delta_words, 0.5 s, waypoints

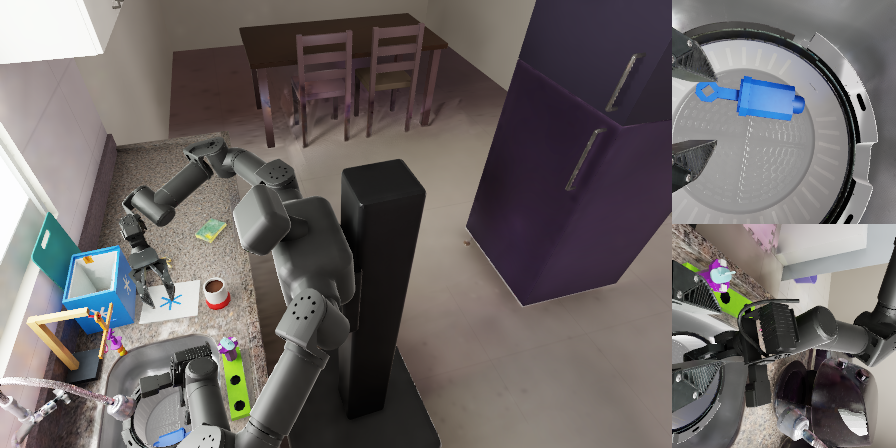R -495 935 669, 48 43 -76, -84 0 -54, 44. L -437 1212 477, -25 95 -18, -45 5 89, 55. Camera 1164, 0 69 73, 100 0 0

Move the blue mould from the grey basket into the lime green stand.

R tipaway 0 open 1 L left 47 down 53 near 40 tipnear 10 cw 9 tipleft 1 close 1
